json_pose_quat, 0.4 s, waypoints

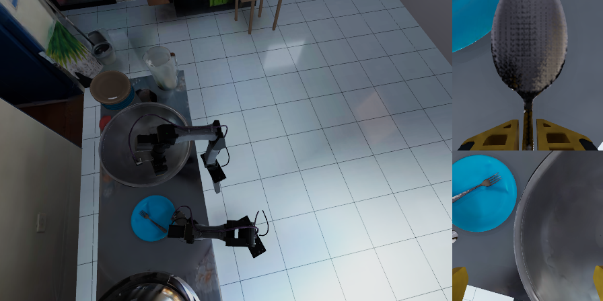R 275 -277 325, 48 0 -87, 0 -100 0, 93. L 277 24 65, 9 -31 -95, -95 -31 1, 9. Camera 125 181 1302, -18 -34 -93, -88 47 0
{"right": {"position": [0.275, -0.277, 0.325], "rotation": [0.002, 0.968, -0.001, 0.250], "gripper": 0.093}, "left": {"position": [0.277, 0.024, 0.065], "rotation": [0.101, 0.798, -0.579, 0.131], "gripper": 0.009}}

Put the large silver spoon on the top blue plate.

{"left": {"position": [0.325, -0.026, 0.069], "rotation": [0.100, 0.817, -0.552, 0.137], "gripper": 0.000}}
